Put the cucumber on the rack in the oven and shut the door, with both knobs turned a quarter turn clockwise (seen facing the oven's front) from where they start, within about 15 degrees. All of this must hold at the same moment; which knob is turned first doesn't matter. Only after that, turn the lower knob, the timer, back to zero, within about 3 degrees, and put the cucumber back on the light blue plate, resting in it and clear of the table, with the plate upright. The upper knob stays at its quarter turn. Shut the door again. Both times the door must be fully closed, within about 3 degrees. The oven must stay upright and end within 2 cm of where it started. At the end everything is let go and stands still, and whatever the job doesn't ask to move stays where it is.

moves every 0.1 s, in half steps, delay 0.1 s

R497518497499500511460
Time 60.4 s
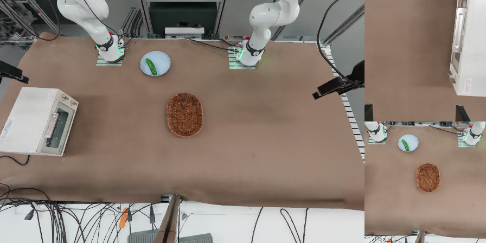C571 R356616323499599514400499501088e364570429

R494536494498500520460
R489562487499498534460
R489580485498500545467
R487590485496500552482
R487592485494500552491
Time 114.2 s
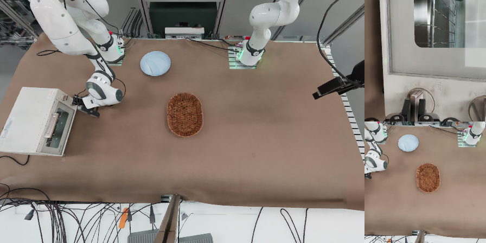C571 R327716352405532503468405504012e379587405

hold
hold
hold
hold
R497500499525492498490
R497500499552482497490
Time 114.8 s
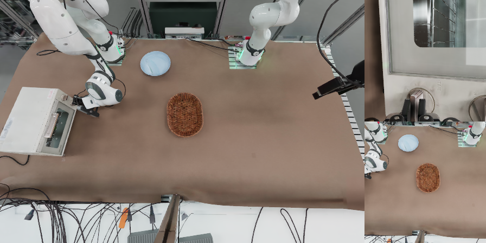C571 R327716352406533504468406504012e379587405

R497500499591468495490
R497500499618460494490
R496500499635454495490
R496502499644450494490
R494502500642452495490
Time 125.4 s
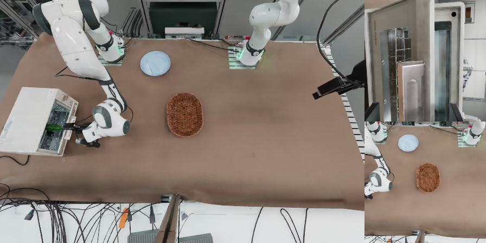C571 R343697303403526503474403503082e388606393

R487498536503500434500
R488502534503500434500
R489508531501500434500
R492512528501500434500
R511524526501500441493
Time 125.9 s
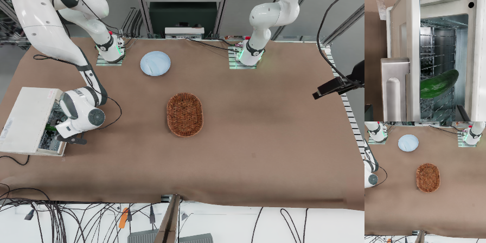C571 R339697304420560503440420504088e375590401

R527534525503498444493
R558546523506492456481
R580552520509488465487
R575540517509490476488
R577544515515482480489
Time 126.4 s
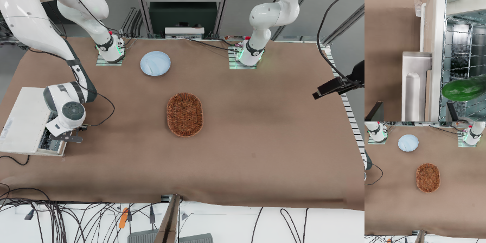C571 R343704306438579502421438500069e369586404

R576552513521474480490
R577570510527464479490
R578586512530458475500
R569594511530456477500
R558596510531456479500
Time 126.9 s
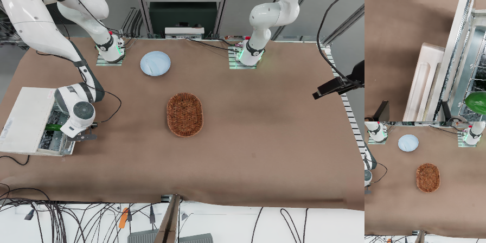C571 R354712307443582501420445476058e370588403

R545584508528462482500
R535572505522468484500
R523538501517474488500
R515510495514478491500
R505474490517472494500
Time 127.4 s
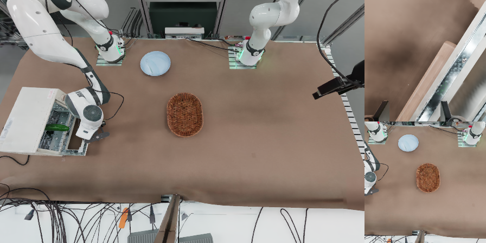C571 R359724309447585502425455451058e370592399

R499448485522466497500
R493424485527458499500
R487406487530456501500
R483406493530454503500
R478412499532454502500
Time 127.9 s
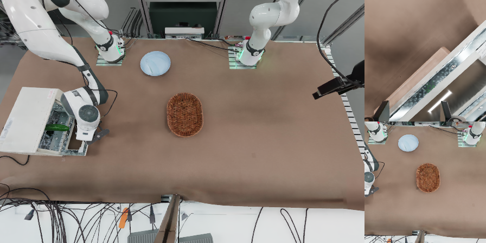C571 R358716306446584502440464429058e369591400

R472428503533454504500
R466442507535454503500
R462450506535454505500
R458454506535454505500
R457454504534454506500
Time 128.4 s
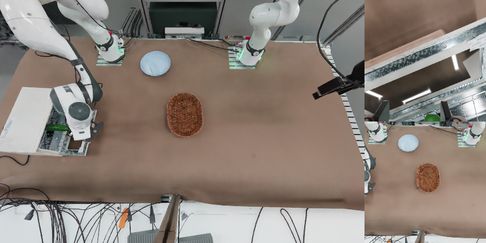C571 R352705306443582503465480409058e367587403

R457452504534454506500
R463454504529458505500
R468458506527462506500
R481468506518474503500
R491476509511486503500
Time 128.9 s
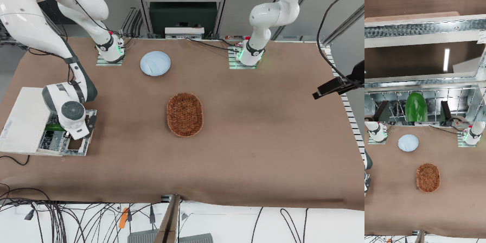C571 R345700306439579503491497401058e365586405

R497482509506492500500
R499484511504496501500
R499484509
R497484509
R498486507
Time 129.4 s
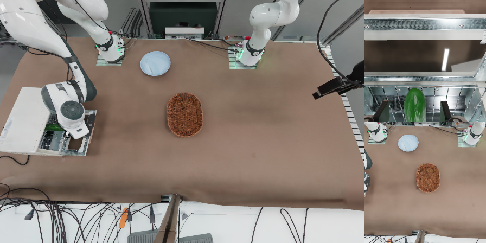C571 R345699306439579503494500400058e365585405

R498490507
R498494507
R500500506
R499502504
hold
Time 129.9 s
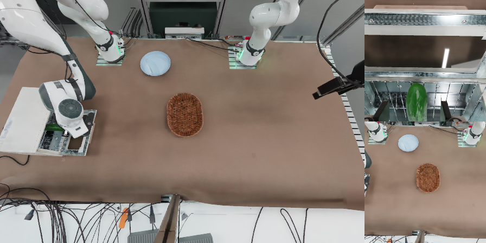C571 R344697307439579504495501400058e365584406

hold
hold
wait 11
R477512499
R452524501
R426536506
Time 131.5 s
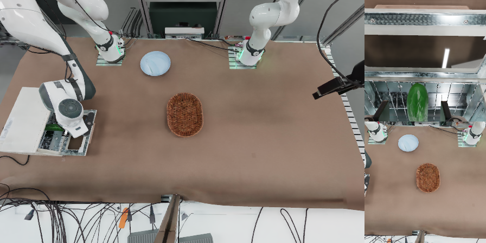C571 R343697307439579503495501400058e364584406

R413546510
R415550511
R446540509
R460538505
R472538503
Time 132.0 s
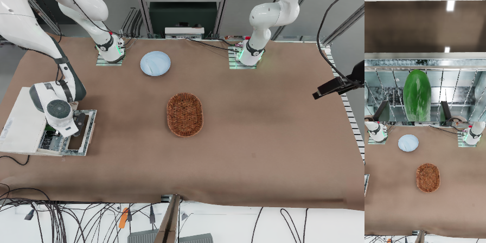C571 R328702309439579503494499400058e360584406

R471538501
R471538501
R473536501
R481528500
R485526499
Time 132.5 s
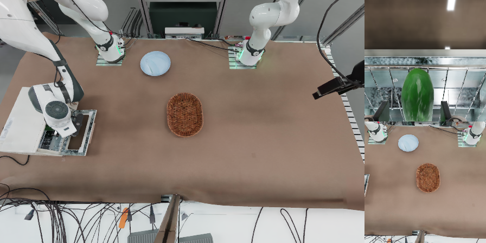C571 R323706309439579503494500400058e358586405

R489526499
R487528500
R487530500
R485532501
R489528499
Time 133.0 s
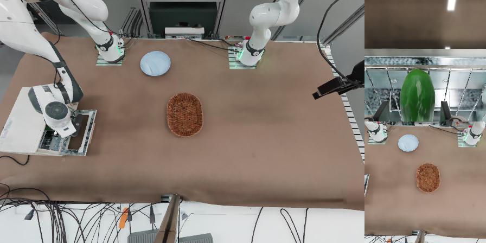C571 R321708309439579503495500400058e358586404

R491522499
R495518497
R497516497
R497514497
R497514497
R497514497
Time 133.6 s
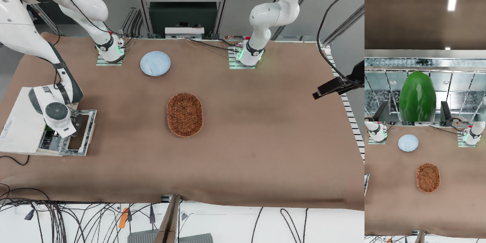C571 R321710310439579503495500400058e357587404

R499510496
R499506496
R501500496
R500496494
R500496494
